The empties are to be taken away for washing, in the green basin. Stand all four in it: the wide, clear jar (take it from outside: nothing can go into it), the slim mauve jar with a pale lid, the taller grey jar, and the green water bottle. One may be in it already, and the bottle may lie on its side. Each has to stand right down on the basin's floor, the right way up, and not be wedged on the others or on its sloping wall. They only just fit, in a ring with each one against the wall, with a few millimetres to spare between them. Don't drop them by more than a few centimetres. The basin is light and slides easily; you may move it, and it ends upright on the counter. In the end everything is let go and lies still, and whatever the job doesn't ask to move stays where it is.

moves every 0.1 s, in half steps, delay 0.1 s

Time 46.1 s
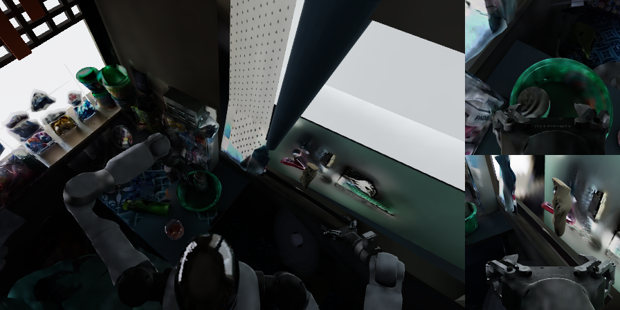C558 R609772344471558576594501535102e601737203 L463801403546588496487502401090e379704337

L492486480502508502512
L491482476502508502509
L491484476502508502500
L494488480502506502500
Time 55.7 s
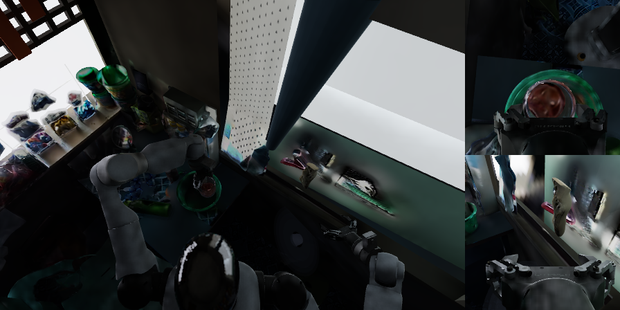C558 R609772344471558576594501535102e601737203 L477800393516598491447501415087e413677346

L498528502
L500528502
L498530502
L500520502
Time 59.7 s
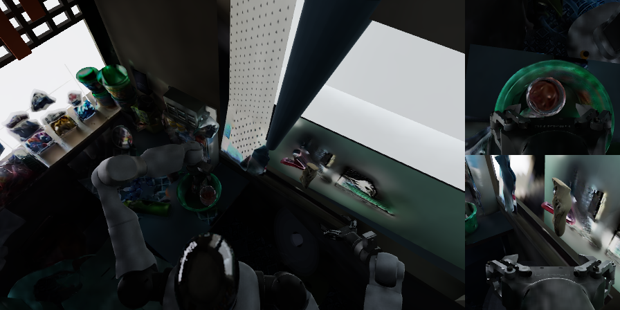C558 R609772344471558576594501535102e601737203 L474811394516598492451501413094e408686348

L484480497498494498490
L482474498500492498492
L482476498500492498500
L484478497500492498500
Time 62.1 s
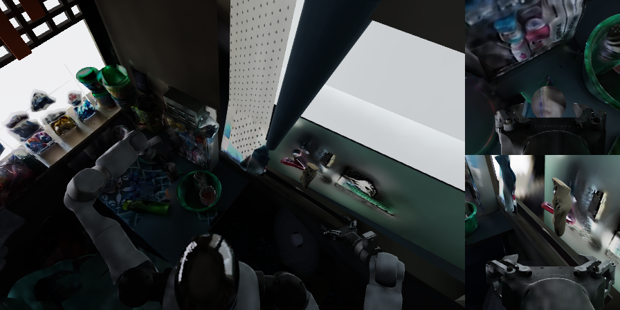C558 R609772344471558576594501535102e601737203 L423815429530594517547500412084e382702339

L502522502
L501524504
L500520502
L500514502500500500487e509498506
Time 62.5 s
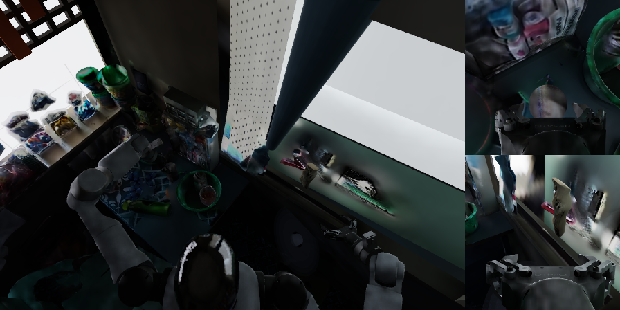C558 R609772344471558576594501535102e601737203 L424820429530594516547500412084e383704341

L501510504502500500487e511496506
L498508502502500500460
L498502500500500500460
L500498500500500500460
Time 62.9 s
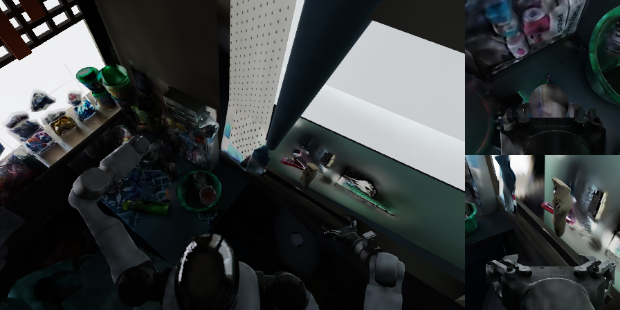C558 R609772344471558576594501535102e601737203 L424822429530594517547501412059e384704342

L498498500500500500460
L498490500500500500460
L500484500500500500460
L500474500
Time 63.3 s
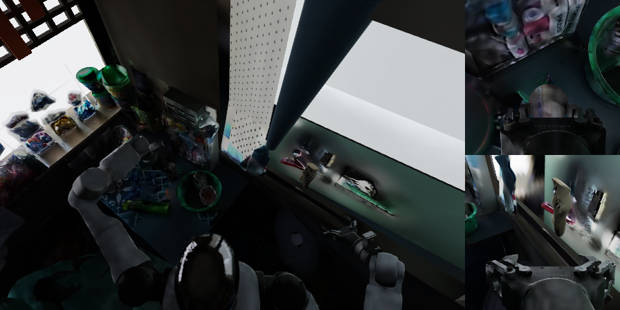C558 R609772344471558576594501535102e601737203 L424821429530594517547501412059e384703341

L498470498
L498468498500502500490
L499470496e503474495
L498478498e505476497
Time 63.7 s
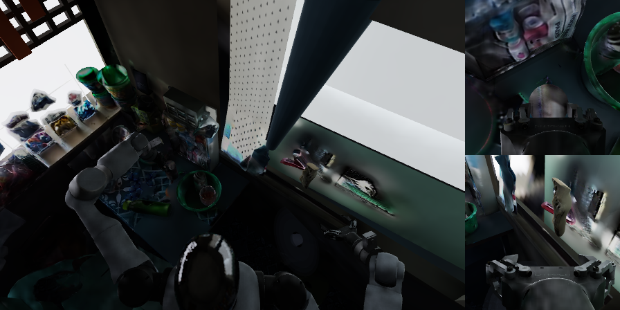C558 R609772344471558576594501535102e601737203 L424815429530594516547500412059e383700340

L502478492502506500490
L503478484500508500490
L502474482500508500490
L499474484500506500490
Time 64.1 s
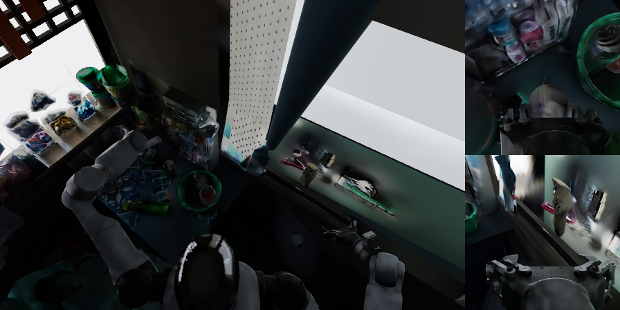C558 R609772344471558576594501535102e601737203 L424810426531594515543501410059e383696338

L502474482500508500490
L502474482500508500490
L502474482500508500490
L501482488
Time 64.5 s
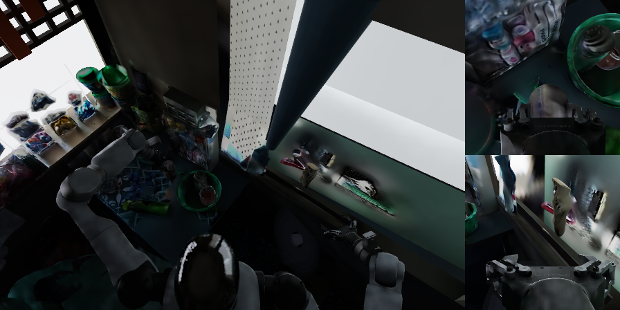C558 R609772344471558576594501535102e601737203 L424805423531594514539500408059e381693335

L501482488500504498490
L499480484500506498490
L499474484502508500490e497476485
L504474482502508500490e501476488
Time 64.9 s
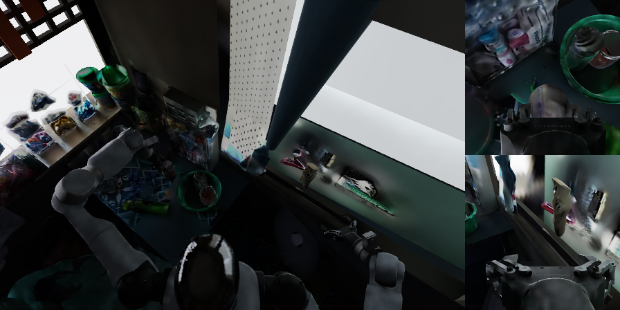C558 R609772344471558576594501535102e601737203 L424802420532594513536501407059e380690333

L504474482500508500490
L504476480500508500490
L499476484500506500490
L501482488
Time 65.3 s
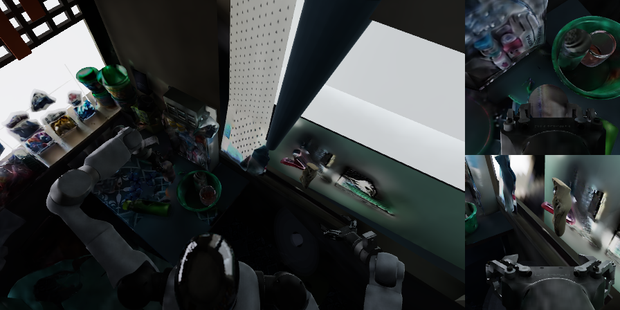C558 R609772344471558576594501535102e601737203 L424797417532594511531501405059e380687330

L501482488500506500490
L499478484500508500490
L501474484500508500490
L501474484500508500490
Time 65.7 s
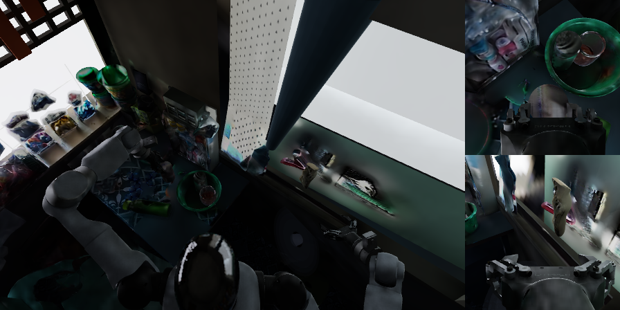C558 R609772344471558576594501535102e601737203 L425793414533594510528500404059e379685328

L501482488
L499492496
hold
hold
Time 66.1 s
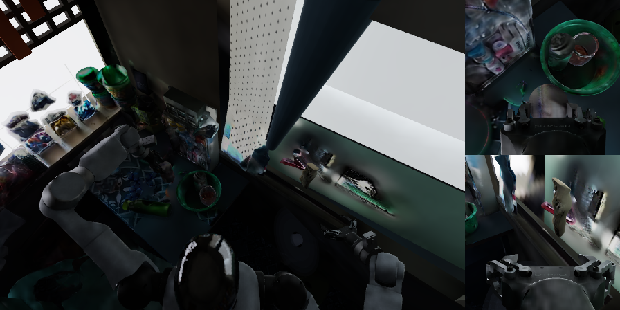C558 R609772344471558576594501535102e601737203 L425791412533594509525500403059e378684327

hold
L519498486500508498490e495504497
L571496454497526497490e492510498
L627486413495546497490e493518505
L654476386497560495490e492524507
L640468381500562498490e489526504
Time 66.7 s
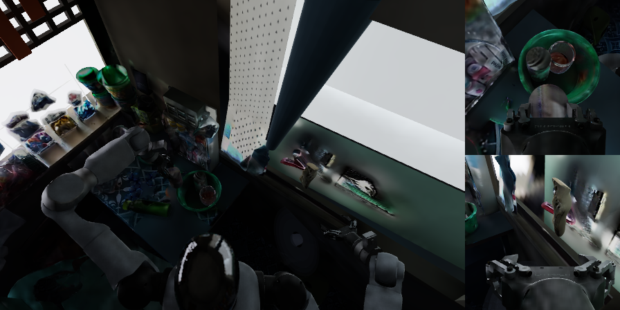C558 R609772344471558576594501535102e601737203 L440789401535594500503498400059e377686327

L606468398504554499490e491524504
L566476432504536499490e495514503
L527490469502516500490e498506502
L508498492
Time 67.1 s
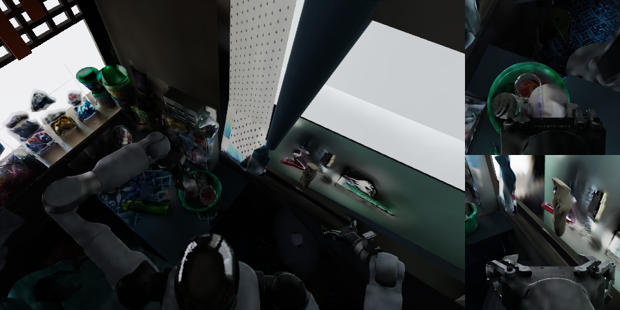C558 R609772344471558576594501535102e601737203 L459783384533594490471501404059e375689327

L500500500
hold
hold
L500512502
L500524502
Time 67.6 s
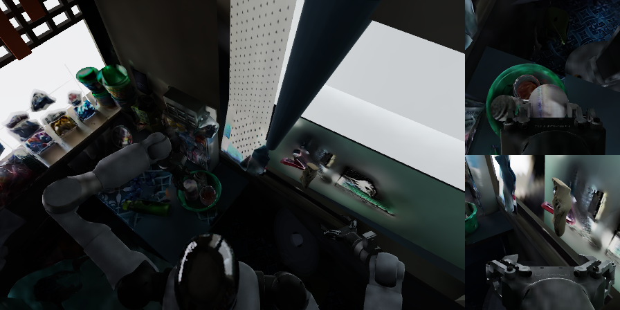C558 R609772344471558576594501535102e601737203 L459784384533594490471501404059e375690328

L500522502
L500522502
L502526502
L500526500
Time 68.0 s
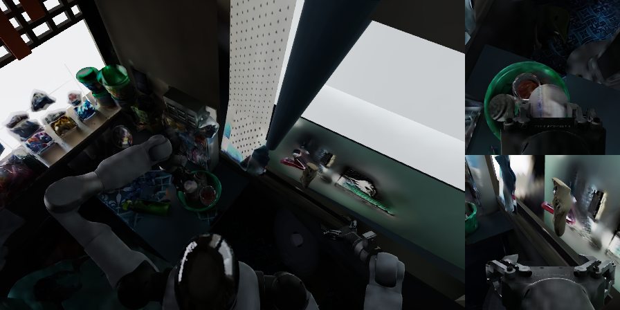C558 R609772344471558576594501535102e601737203 L459789384533594491471501404059e375692329

L500526500
L502528500
L500528498
L500526500
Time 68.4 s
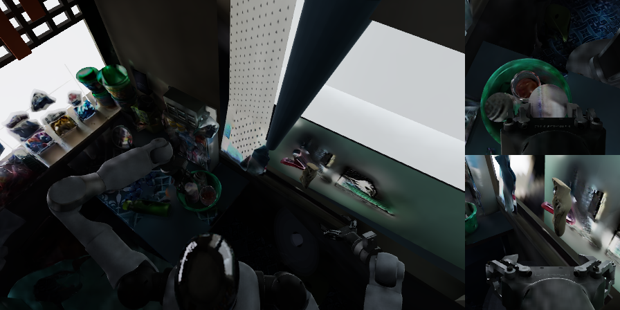C558 R609772344471558576594501535102e601737203 L459793384533594491471501404059e376693330

L502528500
L502532500
L500520500
L500520502
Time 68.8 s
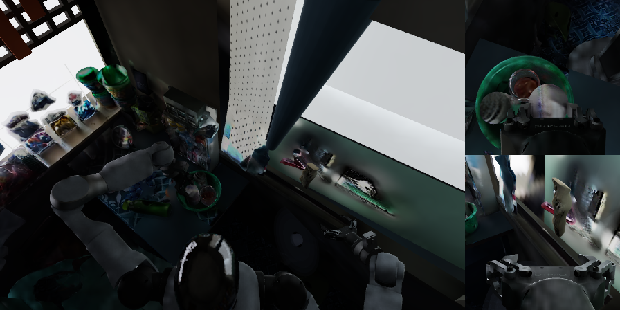C558 R609772344471558576594501535102e601737203 L459799384533594490471500404059e376695332

L501524504
L500532502
L500522502
L500520502
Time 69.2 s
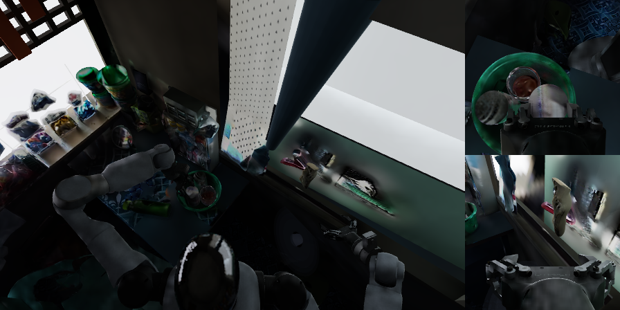C558 R609772344471558576594501535102e601737203 L459804384533594490471500404059e377697333

L502524502
L502530502
L500522502
L500522502
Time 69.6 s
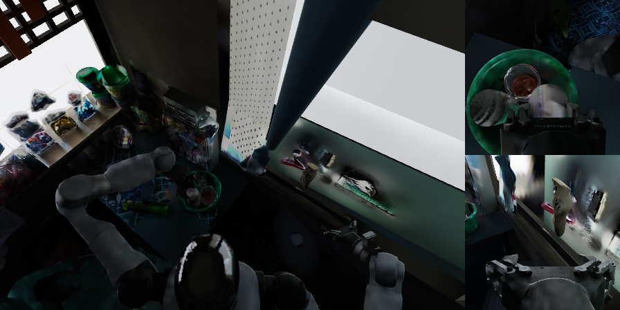C558 R609772344471558576594501535102e601737203 L459809384533594490471500404059e377699334

L502526502
L502532500
L500522502
L500520502
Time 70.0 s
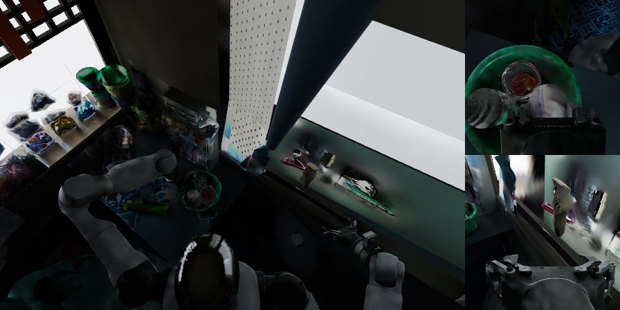C558 R609772344471558576594501535102e601737203 L459813384533594490471500404059e378701335

L501524504
L500520502
L500516502
L501514504
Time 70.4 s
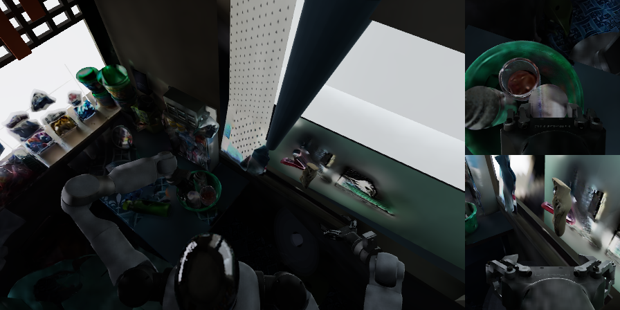C558 R609772344471558576594501535102e601737203 L459817384533594490471500404059e379702337

L502516502
L500514502
L500508502500500500514
L500504500500500500513
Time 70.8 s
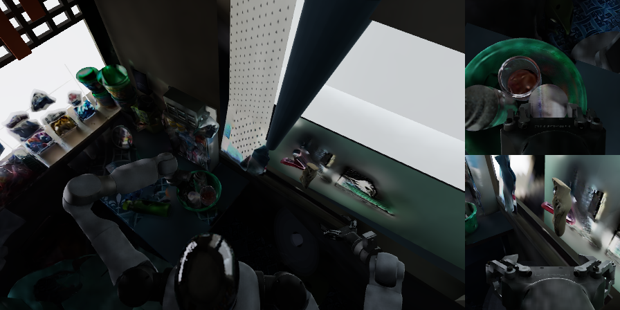C558 R609772344471558576594501535102e601737203 L459820385533594490471500404059e379703337

L500496500500500500511
L500490500
L500482500
L500476500
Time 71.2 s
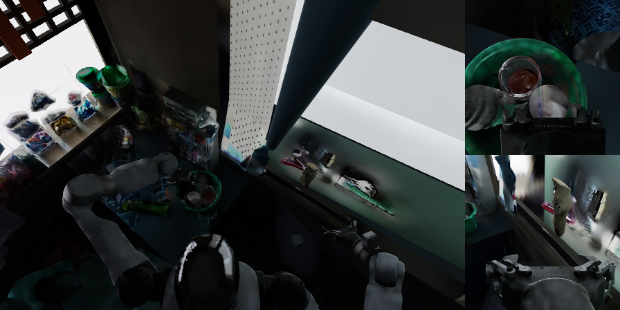C558 R609772344471558576594501535102e601737203 L459818385533594490471500404070e379703337

L502472500500500498526
L502470500500500498526
L500468498500500500519
L502478498500500500505
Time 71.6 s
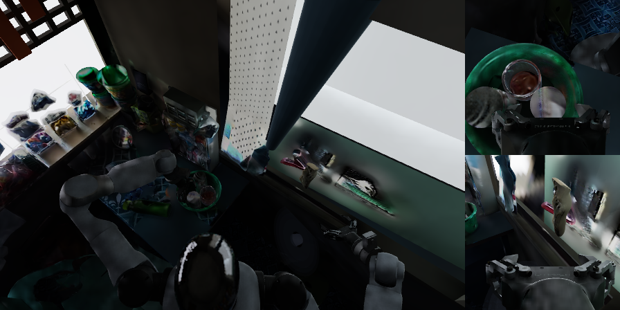C558 R609772344471558576594501535102e601737203 L459814385533594490471501404093e378701336

L502490500
hold
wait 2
L482502506500498498500e492502492
L436508521501492496500e471508473
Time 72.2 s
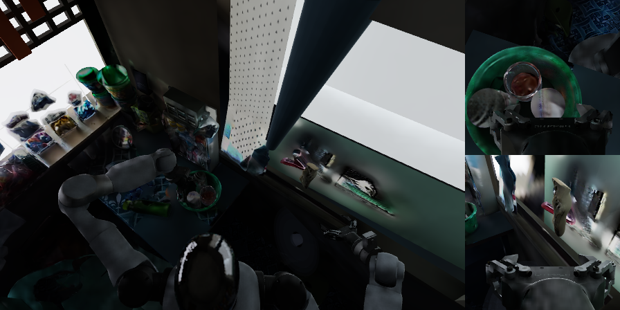C558 R609772344471558576594501535102e601737203 L459811385534594491470501404096e377700334

L369518537499486494500e447518450
L310528536500484492500e432528428
L269540517501480494500e427534412
L258548484499480496500e431536405
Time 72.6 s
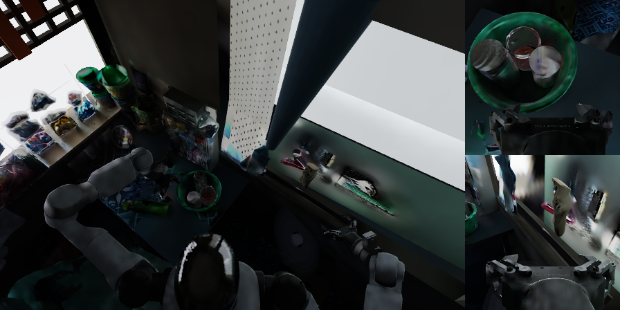C558 R609772344471558576594501535102e601737203 L431815389539592493478502403096e367704324

L278550456497484495500e444536410
L317544446497488497500e459532426
L385530457498492500500e478520452
L454512484e492506482
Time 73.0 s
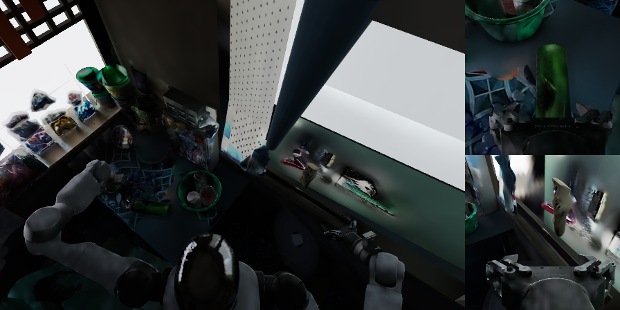C558 R609772344471558576594501535102e601737203 L391824381543590495487501401096e357711308

L492500500
L501498504
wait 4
L498512500
L498524500
